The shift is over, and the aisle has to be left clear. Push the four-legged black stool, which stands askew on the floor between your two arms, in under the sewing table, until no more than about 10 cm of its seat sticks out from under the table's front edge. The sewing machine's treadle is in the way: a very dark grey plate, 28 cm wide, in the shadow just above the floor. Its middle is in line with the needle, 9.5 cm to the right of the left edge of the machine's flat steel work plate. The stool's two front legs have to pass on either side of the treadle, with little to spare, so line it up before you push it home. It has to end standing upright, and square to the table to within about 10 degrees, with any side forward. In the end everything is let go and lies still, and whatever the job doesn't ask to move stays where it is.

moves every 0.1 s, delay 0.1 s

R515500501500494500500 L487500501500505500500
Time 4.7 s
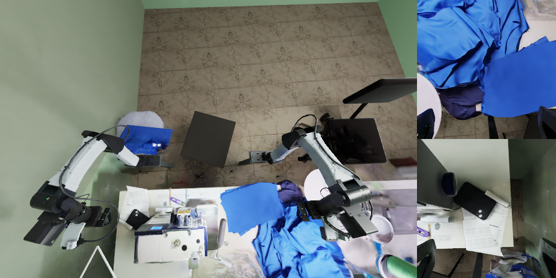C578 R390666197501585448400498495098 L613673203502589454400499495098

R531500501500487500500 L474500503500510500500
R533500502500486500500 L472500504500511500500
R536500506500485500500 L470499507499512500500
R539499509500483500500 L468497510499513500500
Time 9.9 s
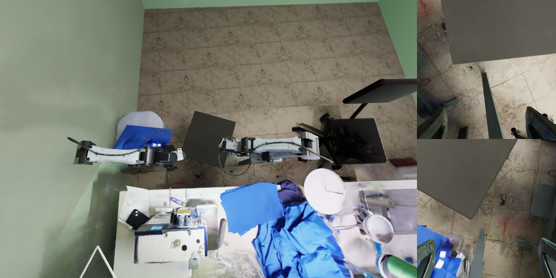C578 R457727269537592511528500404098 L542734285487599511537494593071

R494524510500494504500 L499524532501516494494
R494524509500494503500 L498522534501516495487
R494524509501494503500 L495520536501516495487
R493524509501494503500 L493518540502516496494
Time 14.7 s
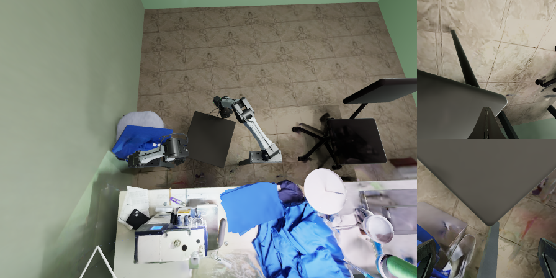C578 R446800283513596524549514414098 L551804367534594496589469533000

R501502503 L503502505502501498500
R501501503 L502501504
L500500502
hold
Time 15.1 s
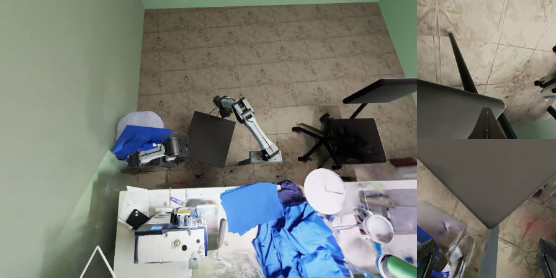C578 R446801284514596524550514415098 L552805368535593498589467532000

hold
hold
hold
R502515502 L502515502502500499500
R505529505 L504529505503499497500
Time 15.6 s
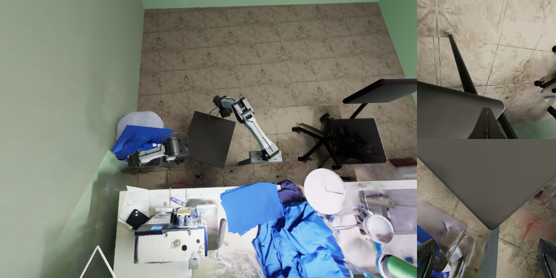C578 R447802284514596525551514415098 L551805369536593499589467531000

R503536506 L507538504503499496500
R502537503 L507542501502499497500
R504539500500503501500 L504540501
R509528502500503501500 L499526497
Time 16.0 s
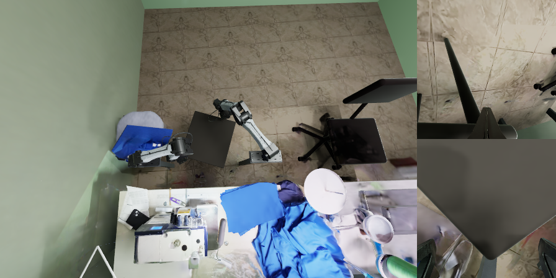C578 R448814286514596525553514416098 L553818369539592501588463531000

R515516506500503501500 L496514491
R512505510500505500500 L498506484497499500500
R504501512500507500500 L504505476494498500500
R494499511499510501500 L507504469490496500500
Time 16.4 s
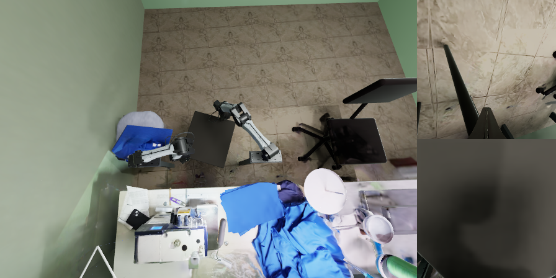C578 R452820288515596524551514415098 L554823371539592505588462529000

R490499514501510501500 L508503463486495501500
R486498518502511502500 L510504457483493502500
R483497521503511502500 L510506453481493503500
R482497523504512502500 L511507448479492504500
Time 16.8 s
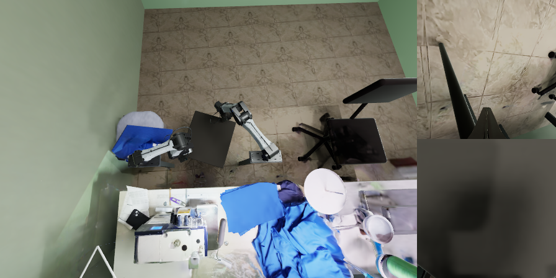C578 R451820290519597518543508410098 L557822368540591504586460532000

R482497523505513503500 L509508445479492505500
R485497523505514502500 L508508443480491507500
R486497524504515502500 L506508441481491509500
R487497524504515501500 L505509438484490513500
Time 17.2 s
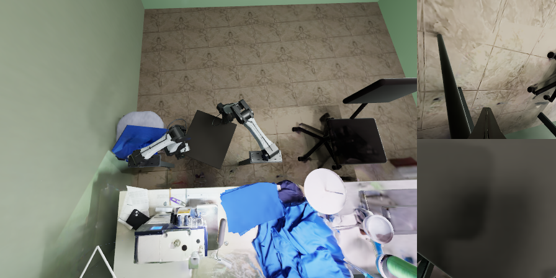C578 R445820296521597515532508406098 L561821362539592502584464541000

R490497525504516501500 L504509435486489517500
R492497525503517500500 L503509431487489518500
R495496526503517500500 L504509427486488517500
R500495528503518498500 L504510423483487514500
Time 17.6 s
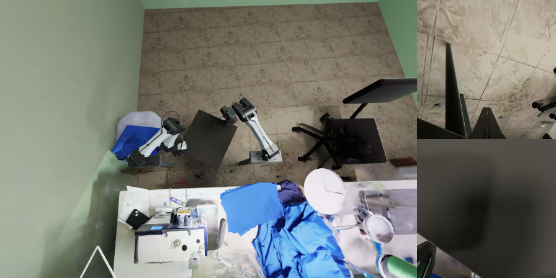C578 R440821301521597512523507403099 L562821359527596512584471545000

R508494523504515497500 L503511428480489510500
R512492525504515496500 L502512427479489508500
R513491528503516495500 L500512425478489510500
R513490532503516494500 L499512420476487511500
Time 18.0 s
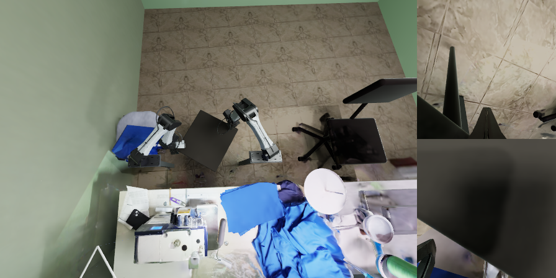C578 R436822304519598508512506401099 L564820353521597515582474551000

R515489528504513493500 L498512425476489510500
R517489530505514493500 L496511423475488512500
R517489533504514493500 L493510422475488514500
R518489531504512493500 L492509427476489514500
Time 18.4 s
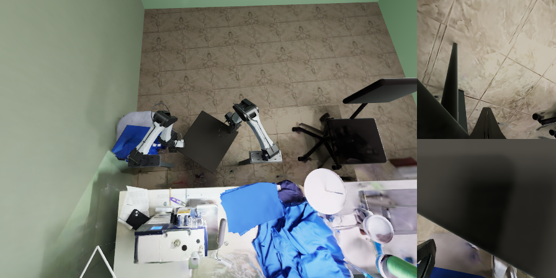C578 R433822307519598503501503400099 L566821346517598512579479558000

R519488535505512492500 L491508425475489515500
R520487539505513492500 L488507424476488517500
R521487544506514491500 L486505422477487519500
R522486541507512491500 L486504429478489517500
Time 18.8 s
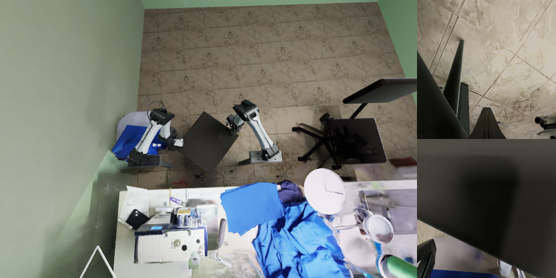C578 R431823310518598497491498400099 L567823337510599507575488565000

R524486543508512490500 L484503429478489518500
R524485545507513490500 L482502430479488520500
R525485549506514490500 L481501427479487522500
R526484554507515489500 L480501423480486522500
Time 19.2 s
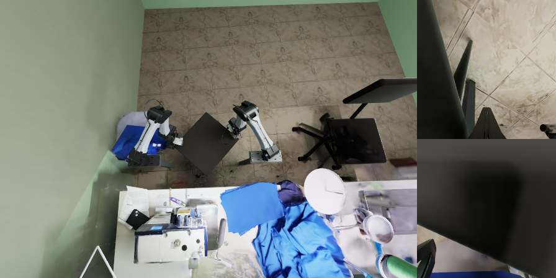C578 R431823313518598492482496402099 L566823331503600503571496570000

R528483557509515489500 L479500421481486521500
R530482559509515488500 L479499422482485518500
R532482561509515487500 L478498423483485517500
R534481562509515487500 L475496426485484516500
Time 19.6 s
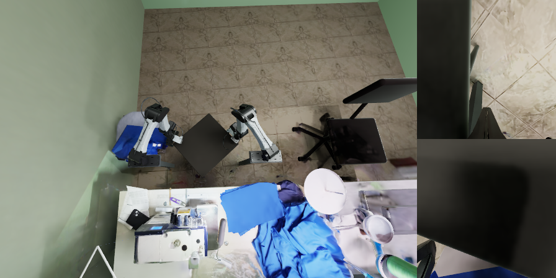C578 R429824318516598486469491405099 L565824321494600503566502575000

R536481563509515486500 L473495429486484516500
R539481563509515485500 L471494433487485515500
R540481561509514484500 L469494438488485515500
R540482557508514484500 L467494444489486514500
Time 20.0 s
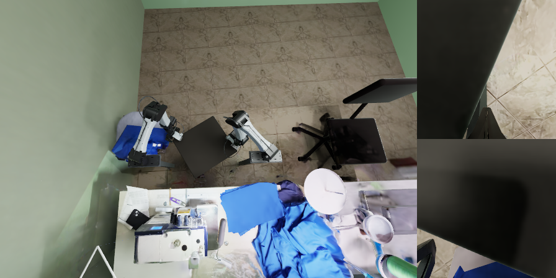C578 R429824326513597482456489411099 L564825307492600503557503582000

R541483553507513485500 L466493450491487514500
R541484548505513485500 L465493454492488513500
R540486543504513486500 L464493458494489513500
R539489538503514486500 L462493462495490512500
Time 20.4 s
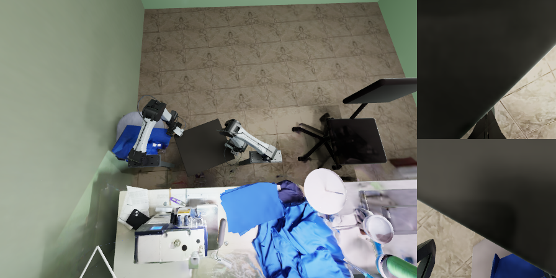C578 R433822339513597482444492418099 L560825294489599501545504589000

R538491534502514487500 L461493465496490512500
R537492530502514487500 L461493469497491511500
R537492527501513488500 L461493472498491511500
R528492513502505488500 L474493489496494510500
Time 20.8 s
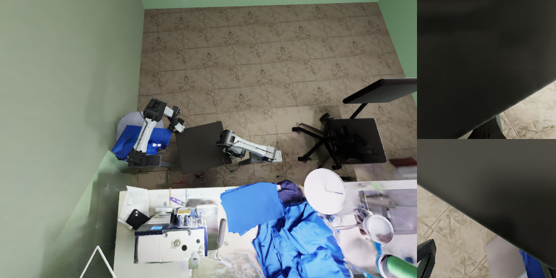C578 R436821346512597479435492424099 L557825287487599502536502593000

R518492500502498489500 L485493505494497510500
R516492496501497490500 L488481515494492508500
R516488497498497491500 L490469519495484505500
R515487503499499492500 L489462515496479504500
